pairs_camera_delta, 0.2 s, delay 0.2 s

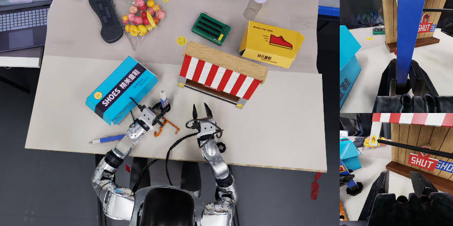R 114 -26 840, -16 -94 31, 99 -17 -1, 36. L -16 -36 882, 68 -69 25, 73 67 -13, 18. Camera 919, 1 -19 -98

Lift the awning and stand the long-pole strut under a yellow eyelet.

R: position x=-5 y=-7 z=+3 rotation rx=+5.8 ry=-2.2 rz=+5.6 grip=-1 | L: position x=-2 y=+2 z=+8 rotation rx=-1.6 ry=-1.2 rz=-0.2 grip=-15
